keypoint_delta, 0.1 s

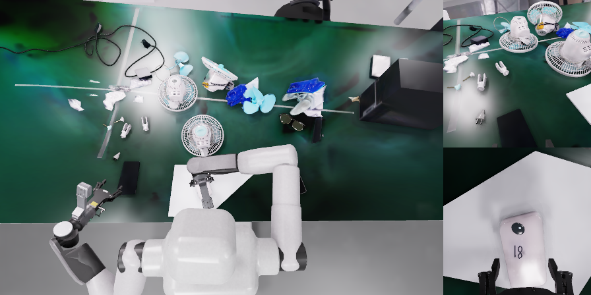R -75 1240 222, -1 100 -2, -97 -1 -23, 70. L -452 1137 192, 30 58 76, 93 1 -37, 70. Camera 1299, 1 95 31, 100 -1 0

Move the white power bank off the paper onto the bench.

R497501500496499517504500492
